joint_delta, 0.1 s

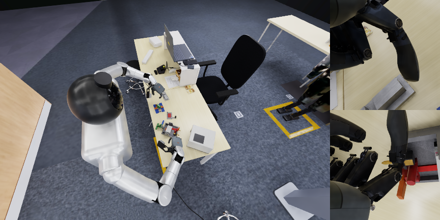R joints -42 -34 67 -82 30 26 -29, 322 -159 71, -31 13 -94, 40 92 0, 38, tips 22 90 51, 6 152 133, -22 87 78, -43 102 82, -63 120 75. L joints -45 53 -64 -85 -36 -25 -24, 380 335 108, -8 9 -99, -67 74 12, 58, tips 20 -58 57, 16 -154 141, -18 -101 59, -38 -117 63, -56 -130 67. Camera 177 -462 1081, 19 52 -83, 94 -34 0

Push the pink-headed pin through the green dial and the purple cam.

R500500500500500500500502t500500500i500500500l500500500 L497514506500511483509499t500500500i500500500
